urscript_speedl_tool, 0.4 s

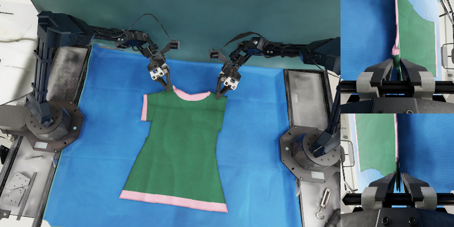R 204 809 430, -45 65 -61, 8 71 70, 10. L 9 798 462, 51 57 -65, -10 -71 -70, 11. Camera 852, 2 92 40, 100 -2 0

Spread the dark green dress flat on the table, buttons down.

speedl(in_tool([-0.003, 0.009, 0.003, 0.00, 0.00, 0.00]), a=5) # right
rq_move(255) # right
speedl(in_tool([0.001, -0.013, 0.003, 0.04, 0.02, -0.02]), a=5) # left
rq_move(255) # left
